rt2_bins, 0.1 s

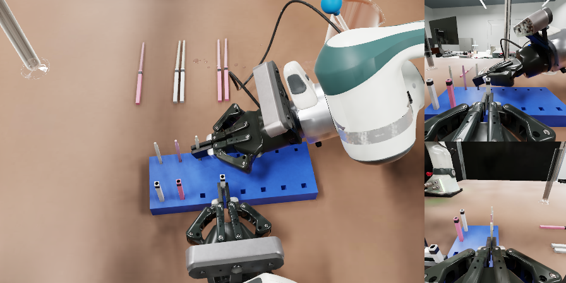R 386 67 56, -13 92 -37, 99 14 0, 4. L 310 26 53, 98 14 -16, 14 -99 0, 6. Camera 6 0 706, 52 6 -85, 5 -100 -5

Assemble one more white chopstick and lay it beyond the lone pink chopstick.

0 127 126 139 122 132 129 255 128 127 136 134 130 125 255
